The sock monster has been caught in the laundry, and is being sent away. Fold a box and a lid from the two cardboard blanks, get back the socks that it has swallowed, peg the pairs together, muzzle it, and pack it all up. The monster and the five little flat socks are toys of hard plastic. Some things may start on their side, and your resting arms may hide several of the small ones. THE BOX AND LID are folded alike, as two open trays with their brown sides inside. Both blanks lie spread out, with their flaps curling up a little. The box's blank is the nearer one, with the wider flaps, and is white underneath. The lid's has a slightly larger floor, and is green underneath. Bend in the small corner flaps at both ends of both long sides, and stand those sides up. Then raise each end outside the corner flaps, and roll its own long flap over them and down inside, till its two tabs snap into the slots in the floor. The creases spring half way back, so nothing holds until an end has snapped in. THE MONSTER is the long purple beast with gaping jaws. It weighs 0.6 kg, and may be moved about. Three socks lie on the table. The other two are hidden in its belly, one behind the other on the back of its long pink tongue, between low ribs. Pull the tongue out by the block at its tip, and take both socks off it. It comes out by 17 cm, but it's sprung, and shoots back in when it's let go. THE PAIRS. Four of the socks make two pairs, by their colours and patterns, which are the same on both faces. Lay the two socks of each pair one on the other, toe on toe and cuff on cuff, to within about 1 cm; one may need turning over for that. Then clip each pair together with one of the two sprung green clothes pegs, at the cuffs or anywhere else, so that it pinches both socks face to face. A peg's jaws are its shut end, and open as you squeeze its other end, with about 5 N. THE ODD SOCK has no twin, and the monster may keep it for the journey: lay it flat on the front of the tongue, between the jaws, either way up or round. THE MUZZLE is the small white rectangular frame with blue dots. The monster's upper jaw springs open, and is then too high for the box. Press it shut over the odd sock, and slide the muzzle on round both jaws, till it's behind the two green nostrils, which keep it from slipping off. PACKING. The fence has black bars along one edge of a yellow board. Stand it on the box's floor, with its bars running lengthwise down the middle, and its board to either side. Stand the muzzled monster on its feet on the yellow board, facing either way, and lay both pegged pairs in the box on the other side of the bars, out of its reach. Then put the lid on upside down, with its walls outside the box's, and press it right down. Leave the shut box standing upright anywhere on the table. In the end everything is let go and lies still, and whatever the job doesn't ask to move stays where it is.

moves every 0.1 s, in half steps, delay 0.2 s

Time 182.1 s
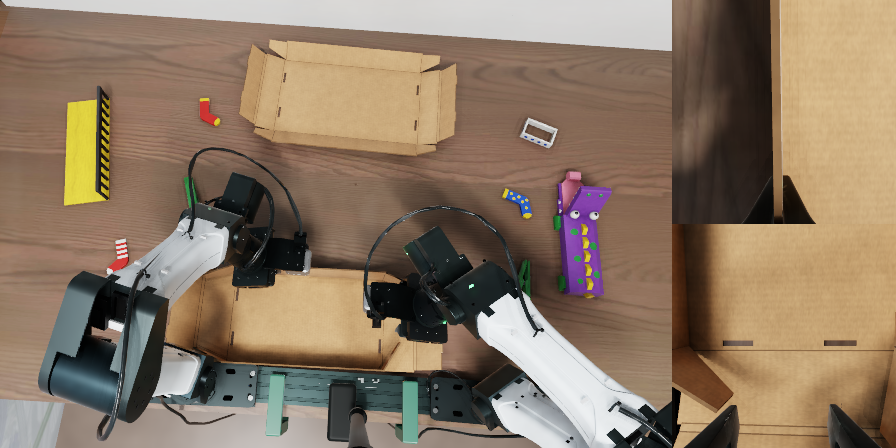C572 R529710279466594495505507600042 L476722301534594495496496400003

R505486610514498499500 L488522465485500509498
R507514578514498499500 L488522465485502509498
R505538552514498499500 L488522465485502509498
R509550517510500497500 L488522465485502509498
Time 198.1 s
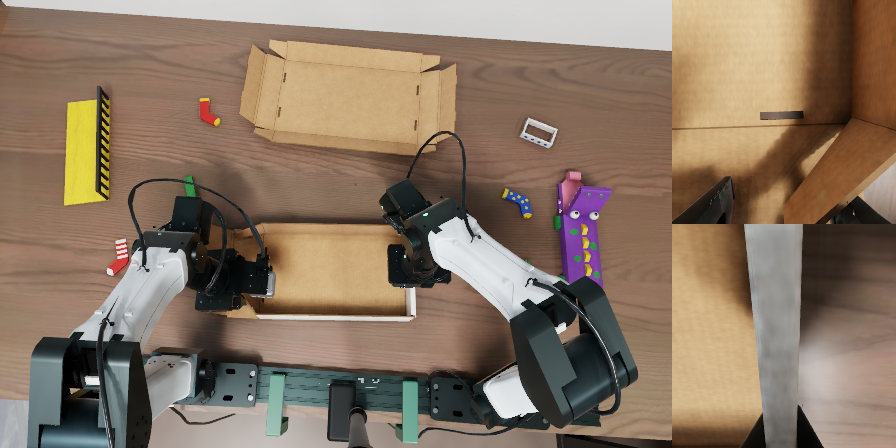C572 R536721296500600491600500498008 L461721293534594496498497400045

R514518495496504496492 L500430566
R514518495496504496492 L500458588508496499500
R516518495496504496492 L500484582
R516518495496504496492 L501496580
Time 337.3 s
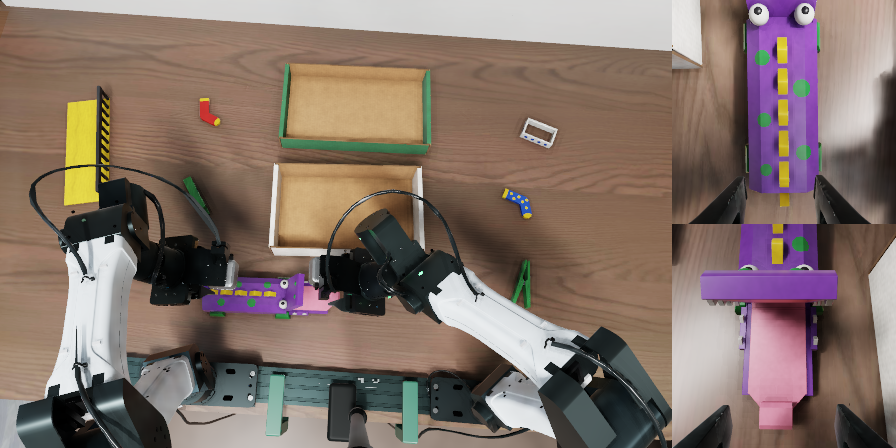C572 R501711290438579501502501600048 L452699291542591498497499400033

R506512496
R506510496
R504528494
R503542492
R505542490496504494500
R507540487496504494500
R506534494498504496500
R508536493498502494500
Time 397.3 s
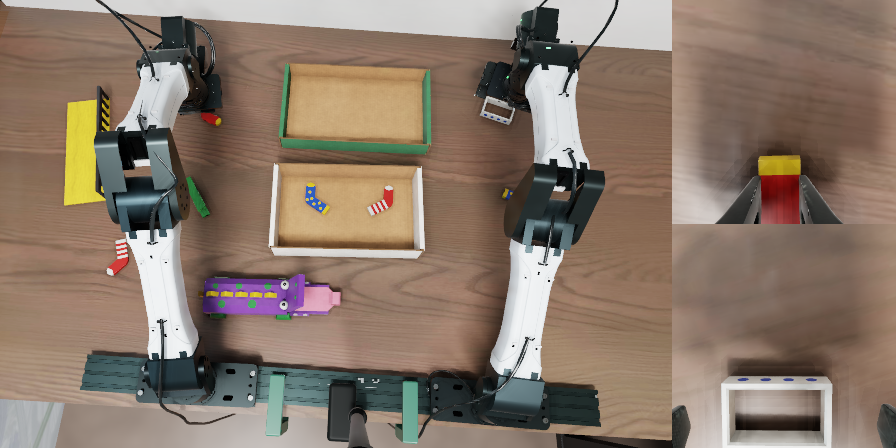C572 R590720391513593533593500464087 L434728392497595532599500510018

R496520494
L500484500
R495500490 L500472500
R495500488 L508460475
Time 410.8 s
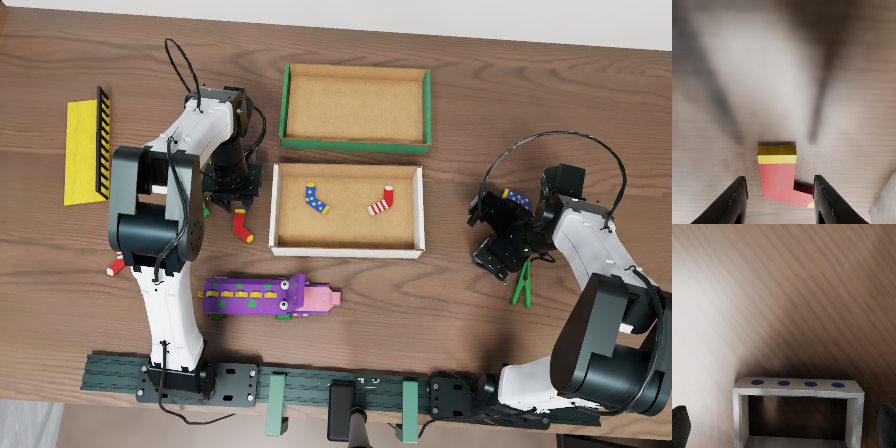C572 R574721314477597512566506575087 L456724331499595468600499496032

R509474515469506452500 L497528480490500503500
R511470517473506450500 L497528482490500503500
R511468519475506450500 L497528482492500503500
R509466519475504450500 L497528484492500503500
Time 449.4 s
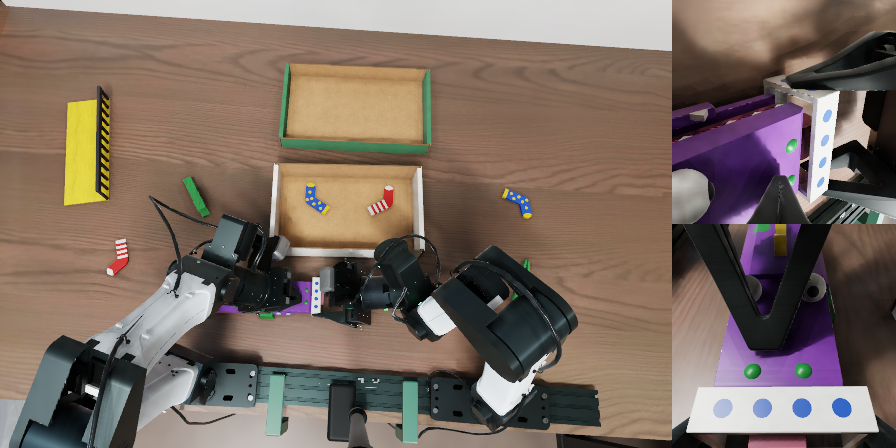C572 R493724289411545501503503600063 L487719287565576497576435501000

R512506493 L459544487496504528500
R512506493 L459544485494502528500
R512506493 L459544487494500530500
R512506493 L461544487494500530500
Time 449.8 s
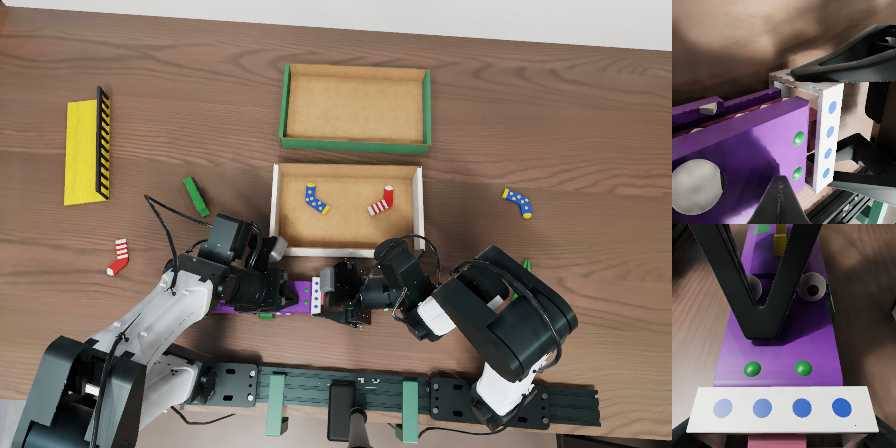C572 R493724289411545501503503600063 L486719287565576496576435499000

R510506493 L461544487494500530500
R508506495 L459544487494500530500
R508506495 L461544487494500530500
R506506496 L461544487494500530500
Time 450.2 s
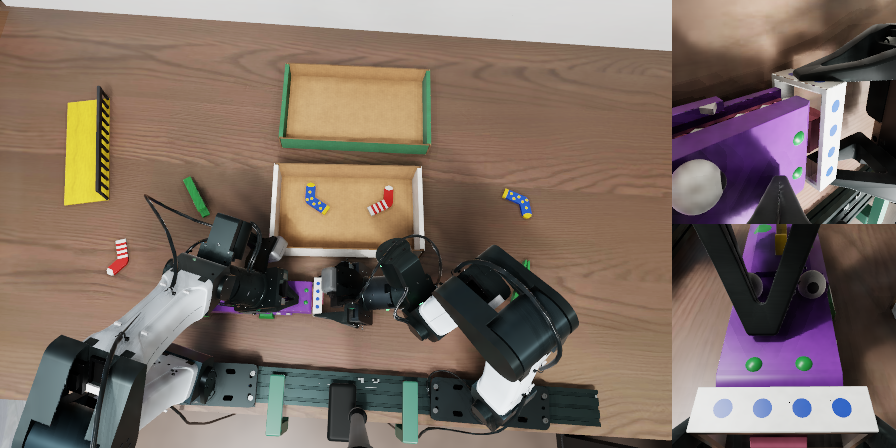C572 R493724289410544501503503600063 L486719287565576495576435499000

R506506496 L459544487494500530500
R506506496 L461544487494500530500
R506506496 L461544487494500530500
R506506496 L459544487494500530500
R506506496 L459544487494500530500
R506506496 L461544487494500530500
R504506498 L461544487494500530500
R504506498 L461544487494500530500
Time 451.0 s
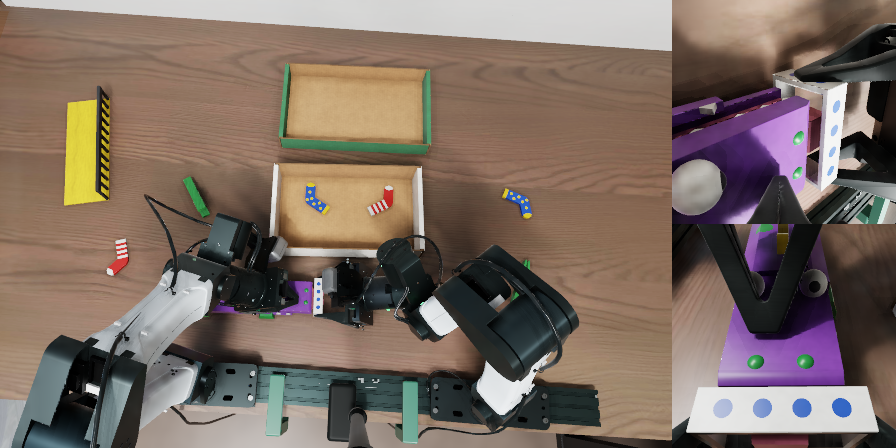C572 R494724289410544501502503600063 L486719287565576495576435499000

R504506498 L461544487494500530500
R504506498 L461544487494500530500
R504506498 L461544487494500530500
R504506498 L459544487494500530500
R504506498 L459544487494500530500
R504506498 L461544487494500530500
R502506498 L461544487494500530500
R502504498 L461544487494500530500
R494502500500506494490 L459544487494500530500
R486500501501508492490 L461544487494500530500
R476498506501508492490 L461544487494500530500
R466496506502508494490 L461544487494498530500
R460496509500506496490 L459544487494498530500
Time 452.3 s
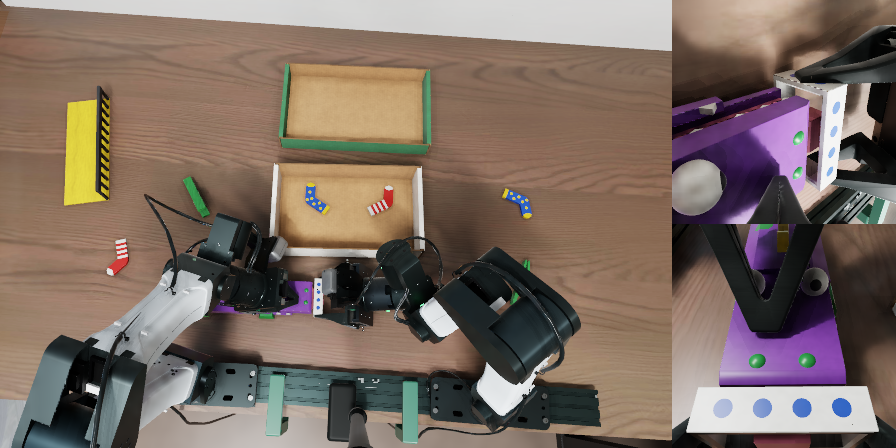C572 R493724289411546502503502600063 L486719287565576495576435499000

R459496511 L459546485492498531500
R461496511 L459546485492498531500
R466496508 L461546485492500531500
R466498508 L461546485492500531500
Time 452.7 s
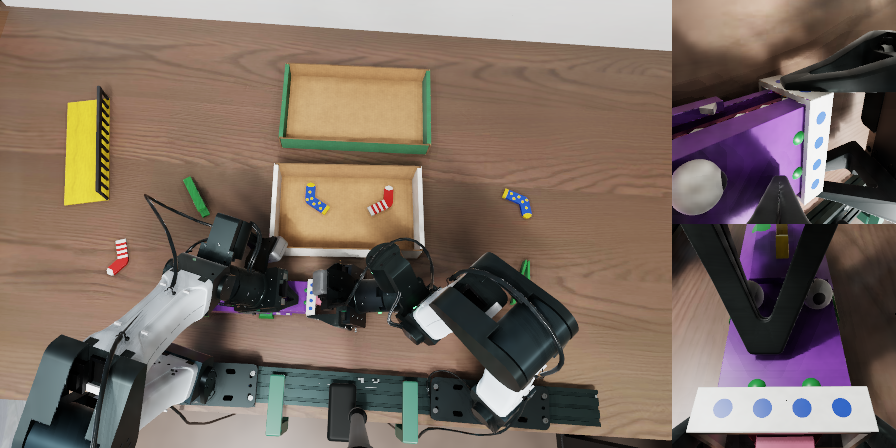C572 R490724288412548504505501600064 L485719287565576495576435499000

R469498510 L461544485494500530500
R467498510 L461544487494500530500
R467498510 L461544487494500530500
R471498510 L461544485494500530500
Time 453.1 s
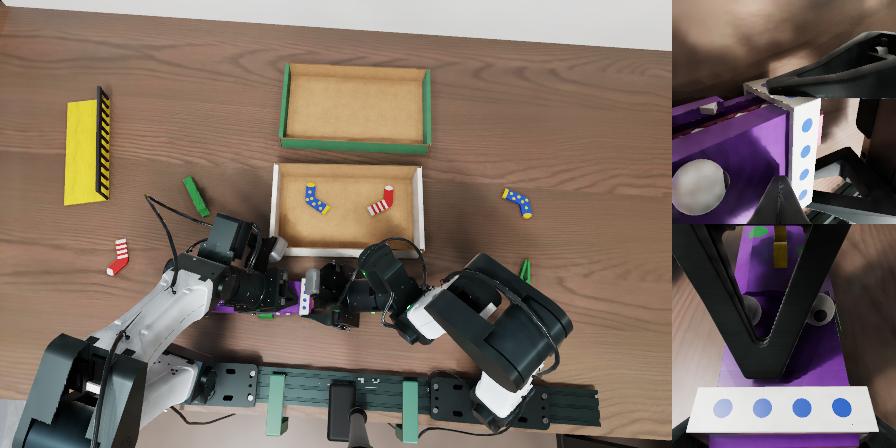C572 R488724289412548504505502600064 L485719287565576495576435499000

R470496508 L461544487494500530500
R470496508 L461546485492500531500
R470498508 L461546485492500531500
R470498508 L461544487494500528500
R470498508 L461542487494500528500
R472498508 L461542487494500528500
R472498508 L463542486494500528500
R472498508 L463544486494500528500
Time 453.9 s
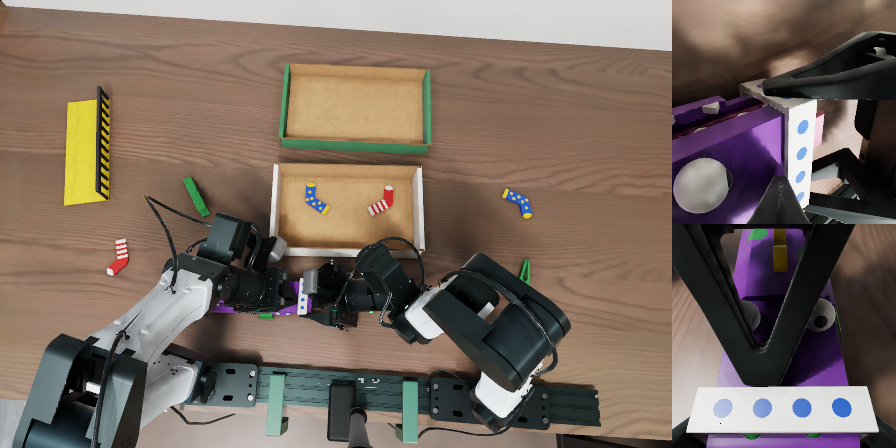C572 R487724289412548504505502600063 L485719287565576495576435499000

R470494506500502496490 L457544487494500528500
R466492504497502492490 L451542487494500528500
R466490504499504492490 L453542487494500528500
R464492504 L451544487496502530500
R460492505 L449544487496502530500
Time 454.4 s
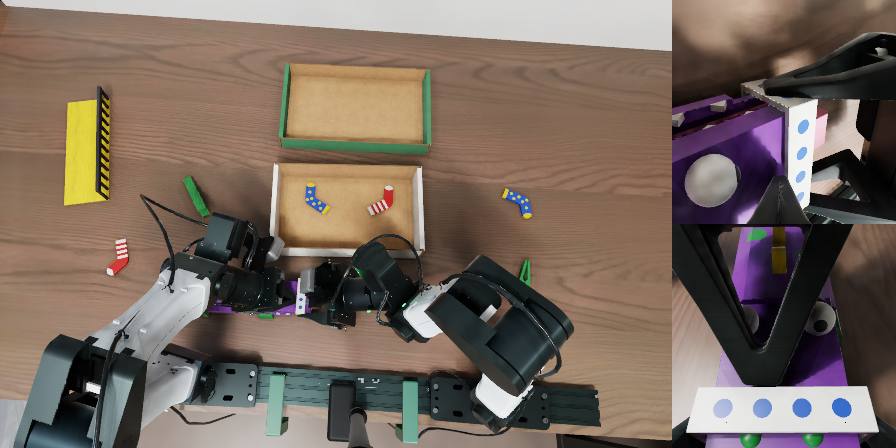C572 R486724289414550503505503600064 L484719287565576495576435500000

R462492505 L449544487494500530500
R466494504 L453544485494502530500
R470494504 L457546485494502530500
R474494504 L459546487494502530500
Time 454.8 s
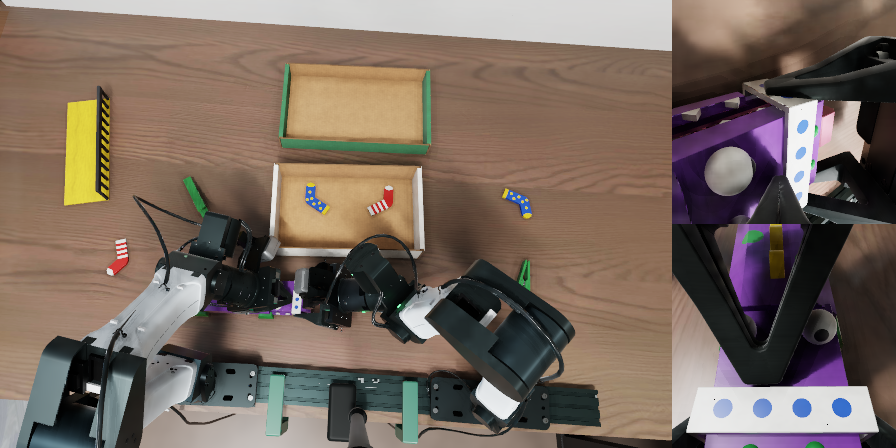C572 R485724289415552505507502600063 L483719287566575496575434500000

R474494504 L461544487494502530500
R474494504 L461544487494502530500
R474494504 L461544487494502530500
R474494504 L461544487494502530500
R474494504 L461544487494502530500
R484496505 L461544487494502530500
R494496504 L461544487494502530500
R494496502498500502528 L461544487494502530500
R492496501498498502528 L461544487494502530500
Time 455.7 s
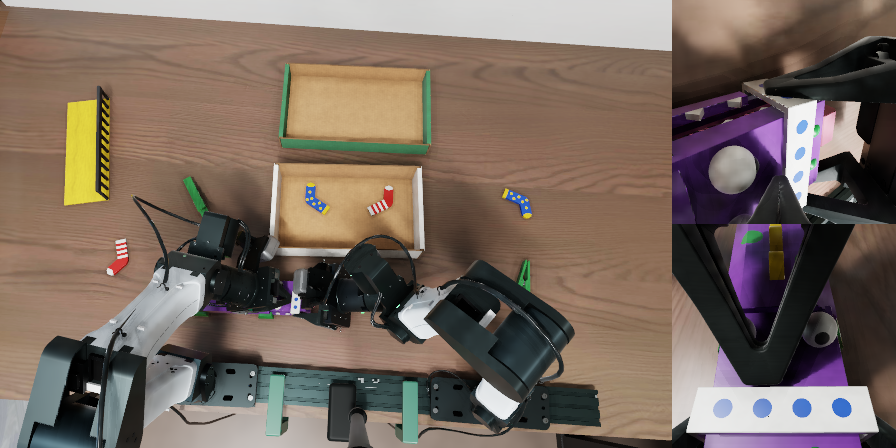C572 R484724289415553505507501600063 L482719287566575496575434500000

R492496501498498502523 L461544487494502530500
R488490503 L461544487494502530500
R488488505 L461544487494502530500
R488488505 L461544487494502530500
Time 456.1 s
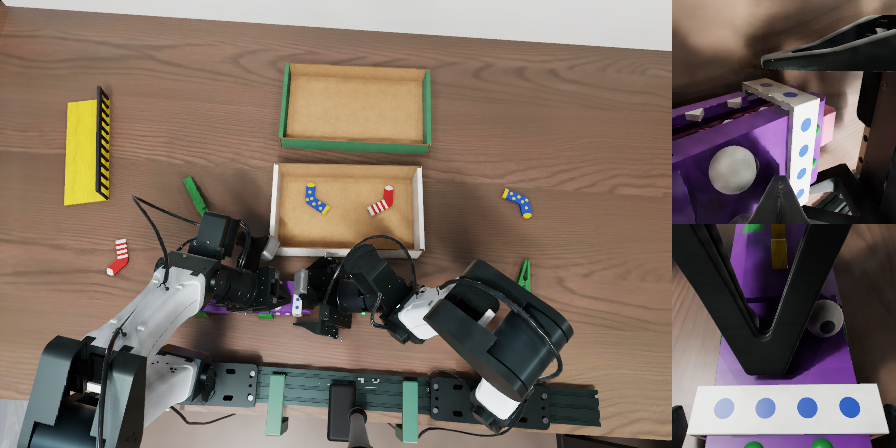C572 R485726288416554505507503600090 L482719287566575496575434500000

R488488505 L461544487494502530500
R488488505 L461544487494502530500
R488488505 L461544487494502530500
R488488505 L461544487494500530500
R488488505 L461544487494502530500
R488488505 L461544487494500530500
R498478504 L461544487494500530500
R508470505 L461544487494502530500
R516458505502498506500 L465536486494500528500
R516442505507498510500 L469526490496500524500
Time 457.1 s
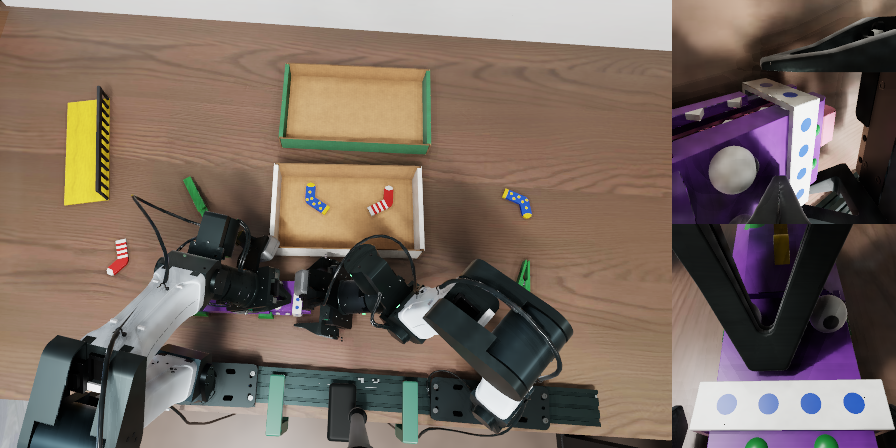C572 R486726288417555504507504600090 L482719287566575495575434500000

R518422503509496509500 L473520490495500520500
R524408500511494509500 L479514491495500516500
R512416503513494511500 L482514495497500516500
R512412505515494511500 L486506499499500512500
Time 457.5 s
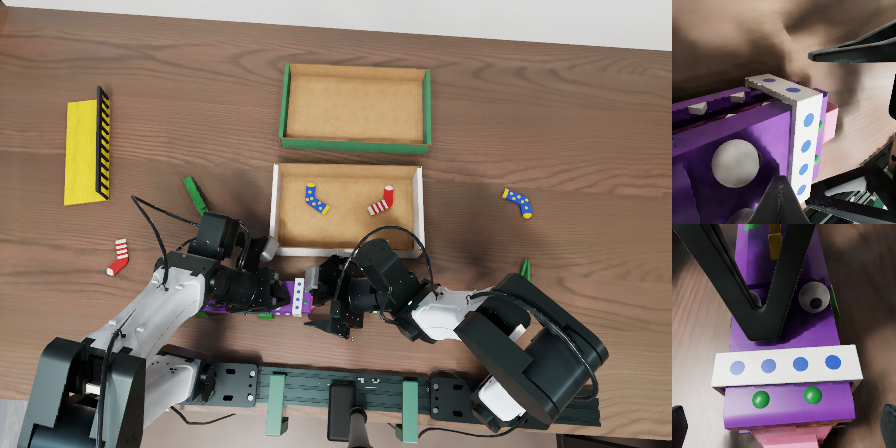C572 R491721288418557503510509599090 L482718287565576495576435501000

R520414501511494507500 L492498503499500508500
R509414507515494511500 L492498503500502506500
R491426515519494515500 L499492508500502502500
R483450515517494513500 L503484512502500500500
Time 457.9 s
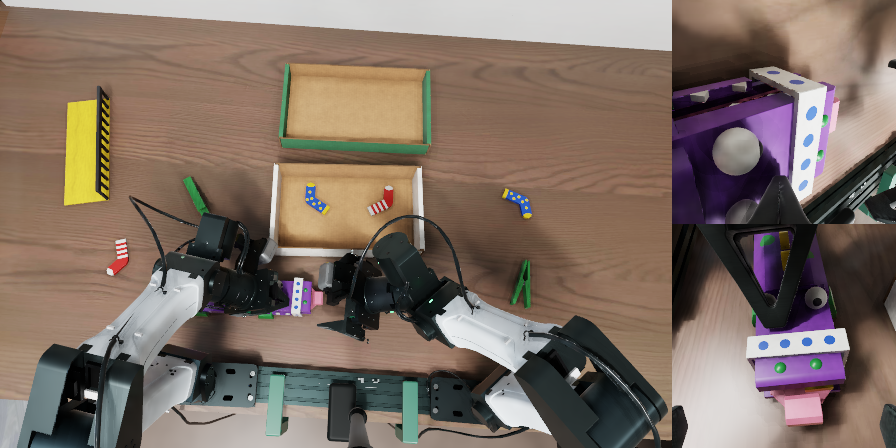C572 R497713286418557502510510599090 L481718286564576494576436501000

R485462513515494509500 L499456514
R485462513513494509500 L493430516
R485462515513496509500 L488412527510500497500
R485462515513496509500 L486408531512502499500
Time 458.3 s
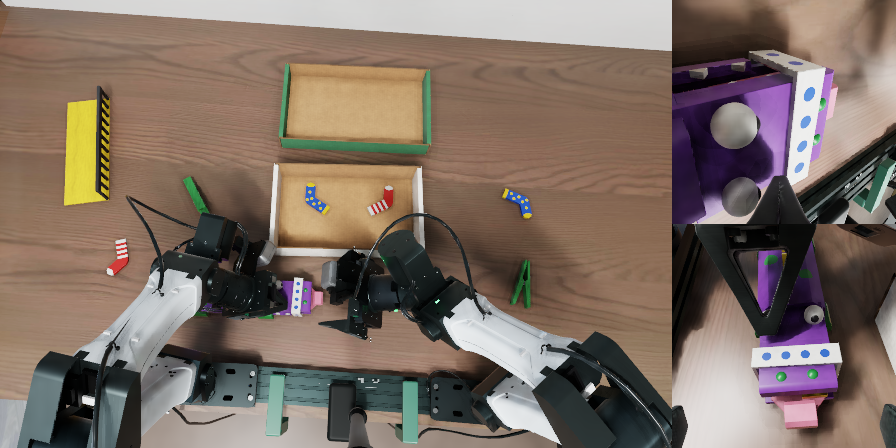C572 R497709286417556503509508599090 L481715284564577492577436505000

R485462515513496509500 L492434527512506499500
R485462515513496509500 L477462548511500507514
R485462515513496509500 L458482561505494518509
R485462515513496509500 L452492563504492524506
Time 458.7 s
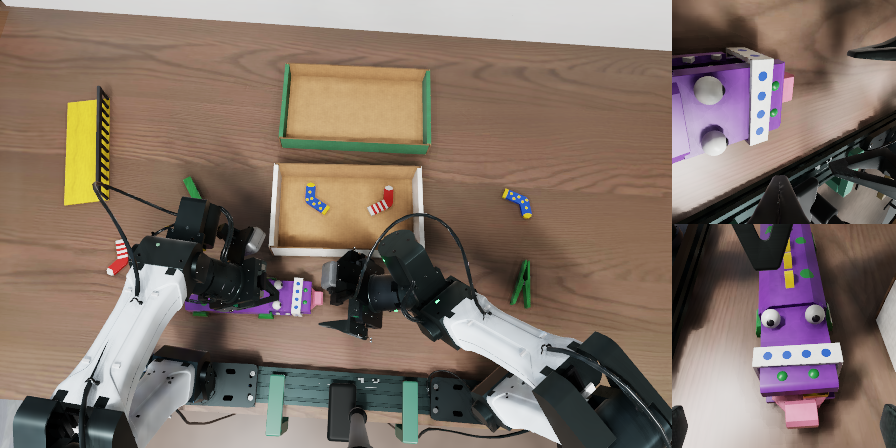C572 R497709286417556502508508599090 L478703287564577494577436506002

R485462515513496509500 L446500568502490530506
R489468513511498507500 L440506568498488534508
R492478507508498505500 L442508566496486532500
R496490504 L438510566496484534509
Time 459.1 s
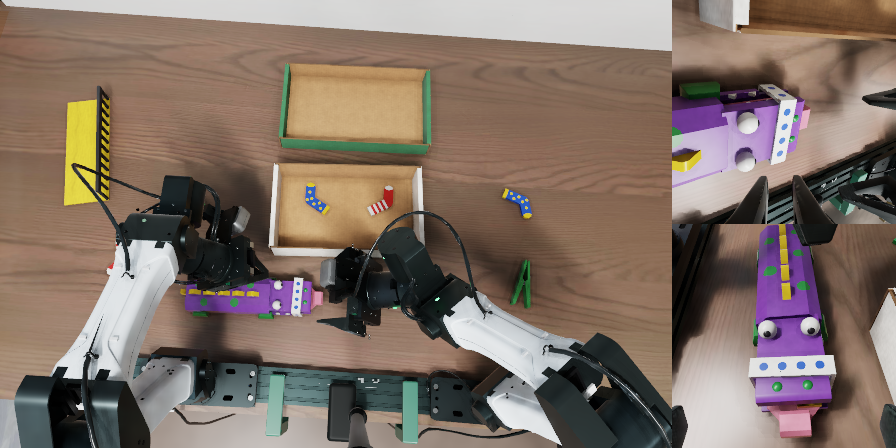C572 R496707288416554503507506600090 L472702296557582499582444513015

R498494502 L434510569494482534508
R498494502 L438508564494482532500
R496494502 L436510566494482534509
R496494502 L432510569492480537509
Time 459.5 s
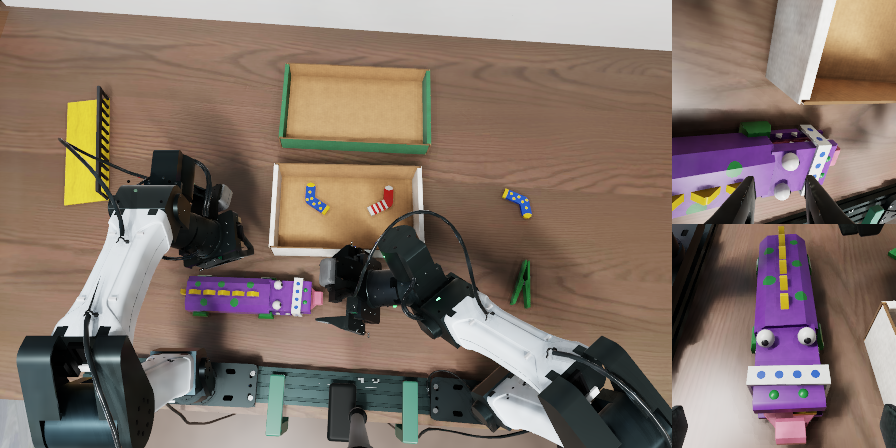C572 R495706288415553503507504600090 L463703306544590501587456521024

R498494502 L436510566492480535505
R498494502 L432510567492478537500
R498494502 L430510567492478537500
R496494502 L434510563492480535500
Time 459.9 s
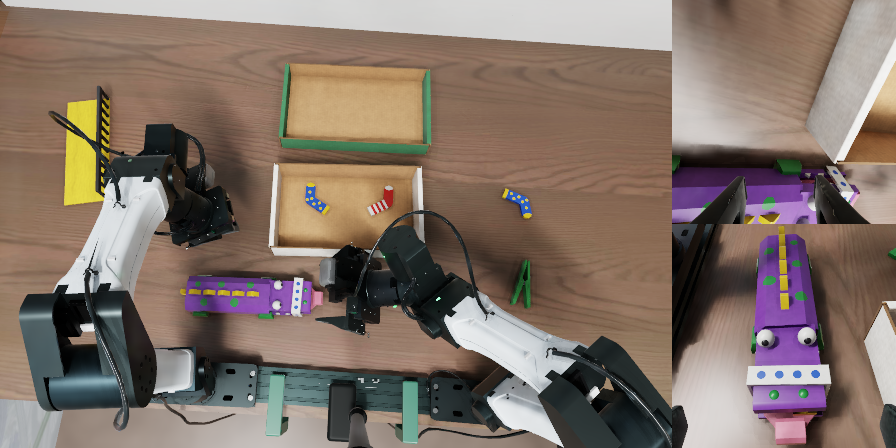C572 R495706288415553503506504600090 L455705316531595502590470531033

R496494502 L432510561492480535500
R498494502 L436510558492480535500
R498494502 L438510556492480533500
R498494502 L449508544492484529500
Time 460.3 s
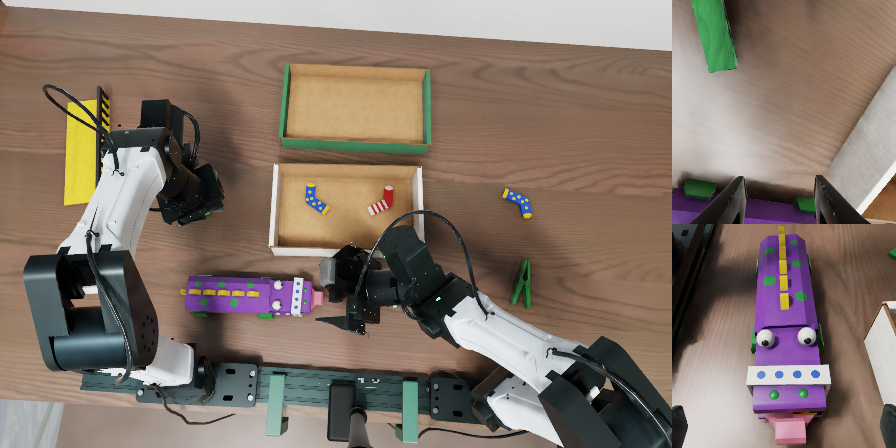C572 R495706288415553503506504600090 L447706325517598502590483541033

R498496502 L460518531493488522500
R498496502 L469524522497492516500
R498496502 L475528518497496512500
R498496502 L479526517497496512500
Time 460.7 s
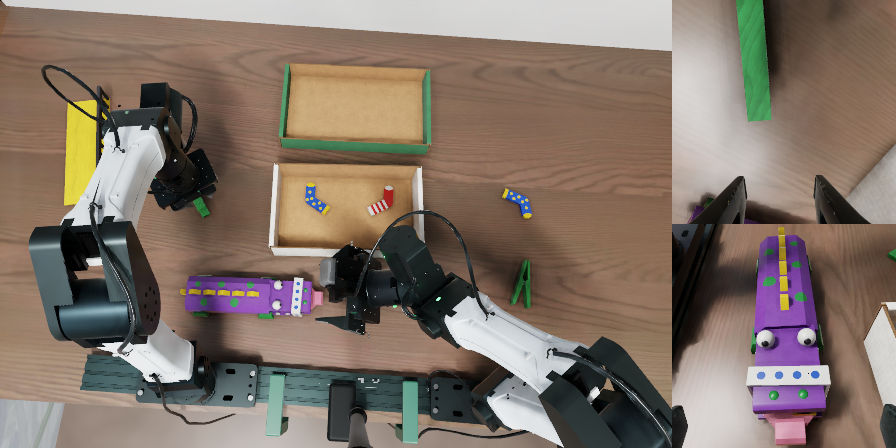C572 R495705288415552504506504600090 L441708331507600500588494548033

R498496502 L483528511495498510500
R498496502 L483528511497498510500
R498496502 L485528511497498510500
R498498502 L484530507495498510500
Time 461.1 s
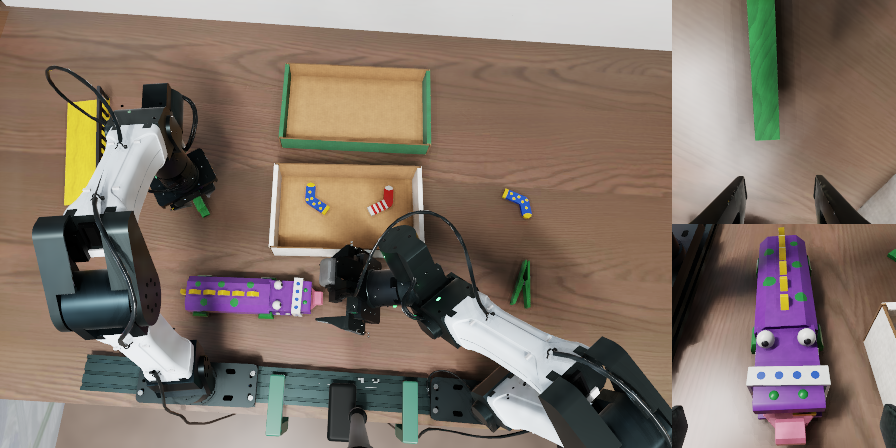C572 R495705288415552504506504600090 L440710332505600500587496550033

L486528501493498509500
L488524499495500508500
L490518499494500506500
L490518497494500506500
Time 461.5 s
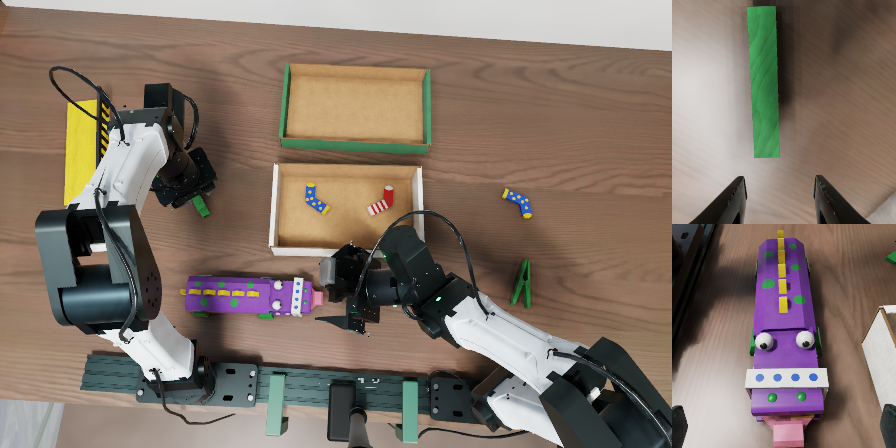C572 R495705288415552504506503600090 L439712334503600500586497550033

L490516497494500506500
L490516497494500506500
L490516497494500506500
L490516497494500506500
L492516497494500506500
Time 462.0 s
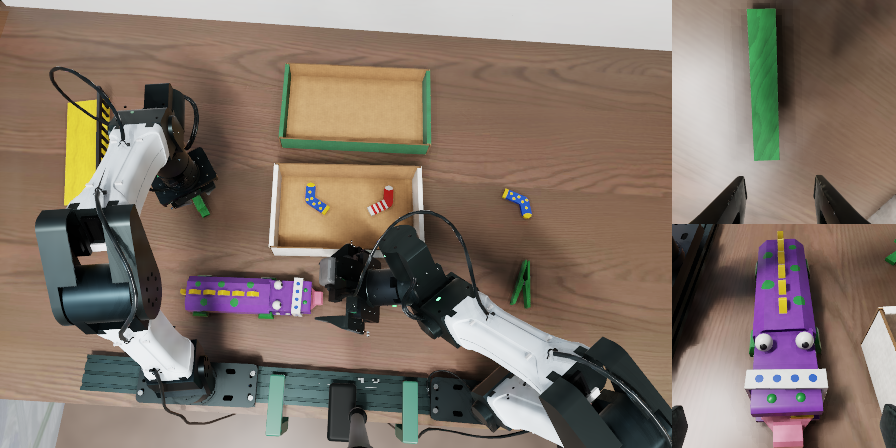C572 R495705288415552504506503600090 L439712334503600501586497550033

L494510498
L496506500
hold
hold
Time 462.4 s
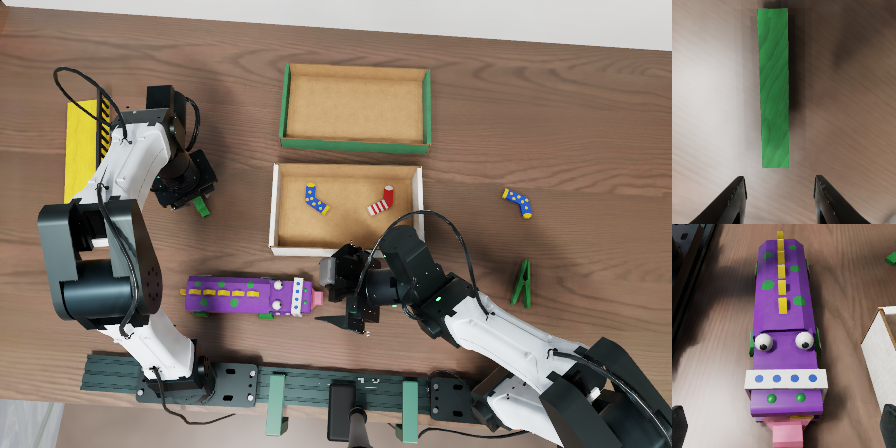C572 R495705288415552504506503600090 L438714333501600498586500550033

hold
hold
hold
hold
hold
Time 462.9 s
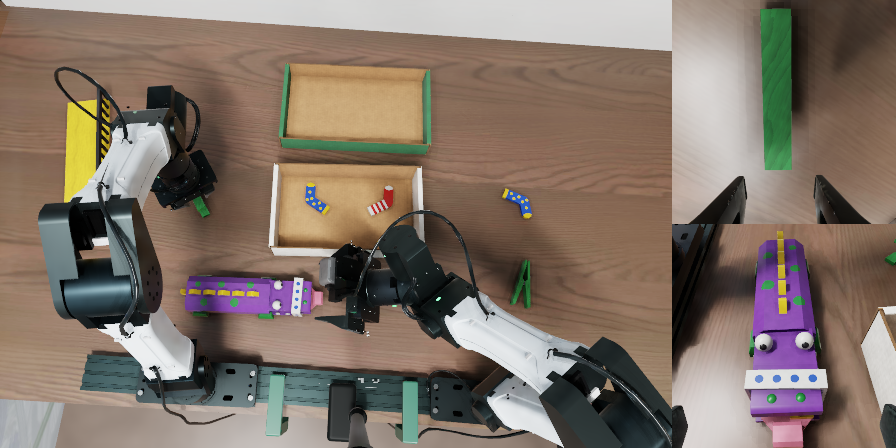C572 R495705288415552504506503600090 L438715333500600498586501550033

hold
L498512506
L495524508
L492532507
L492528499
L494524494
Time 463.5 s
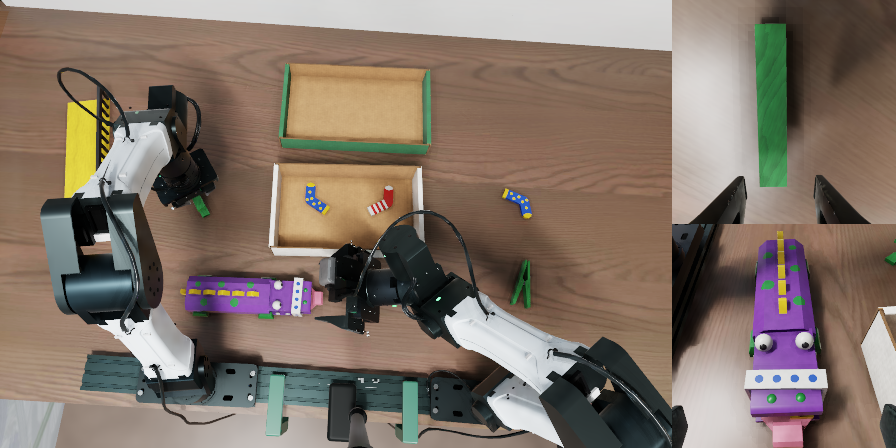C572 R495705288415552504506503600090 L437717335500600499586500551033

L498522494
L498522494
L497522492
L497520492
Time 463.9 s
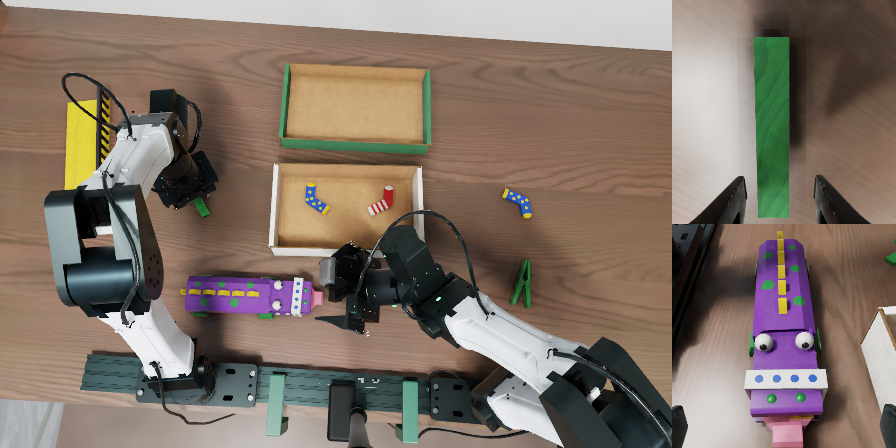C572 R495705288415552504506503600090 L437721336500600499586500551033

L497516492
L497512492
L497506492
L497504492
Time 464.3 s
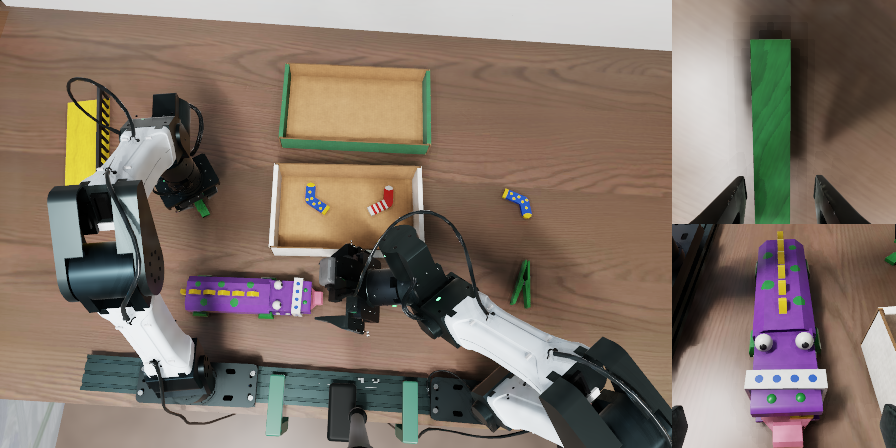C572 R495705288415552504506503600090 L437723336500600499586500551033

L497504492
L497504492
L498504494
L498502494
L498502494
L498502494
L498502494
L498502494
L500502494
L500502496
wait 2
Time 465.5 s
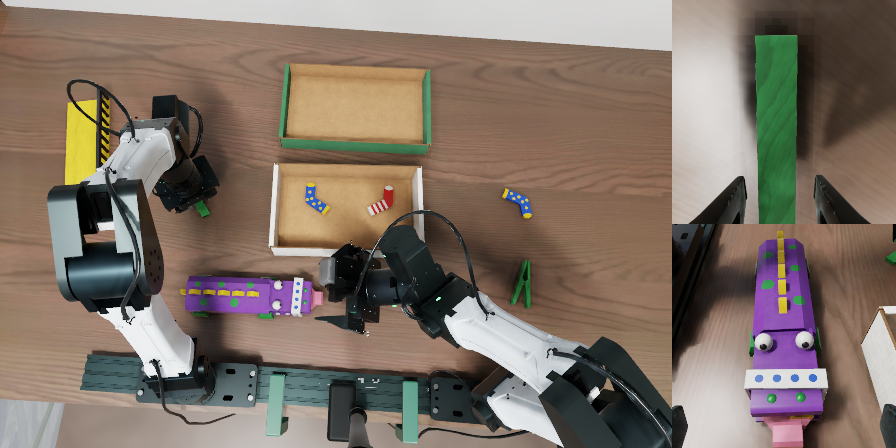C572 R495705288415552504506503600090 L436724335500600498586501551033

hold
L500500498500502500467
L500500498500500498467
L500500498500500498486
L500500498500500500486
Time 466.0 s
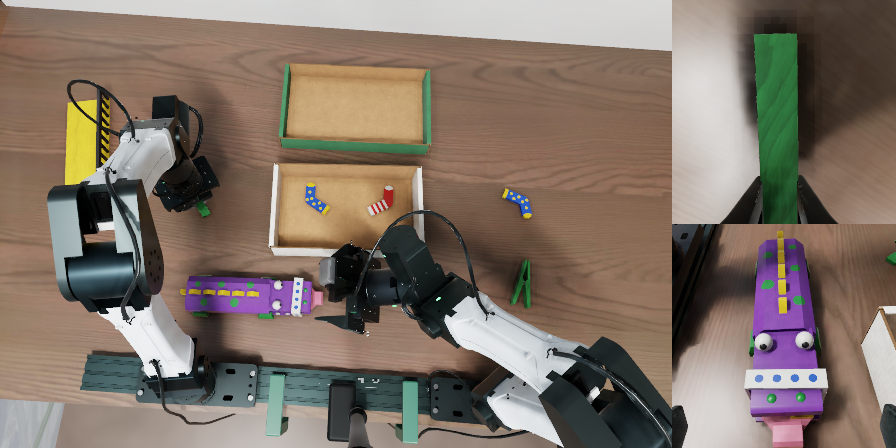C572 R495705288415552504506503600090 L436724335500600498586501551015

L500500498500500500486
L500472498
L500444498
L502428504507500489490
L501414522523500480490
L504428530534500470490
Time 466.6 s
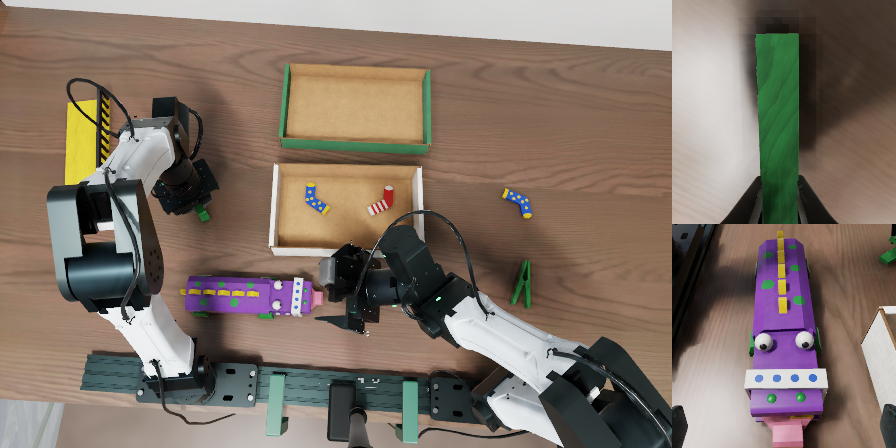C572 R495705288415552504506503600090 L436723332501600493586503551015

L514450527535502460490
L521474517533504454490
L526488504531506450490
L530488504533506450490
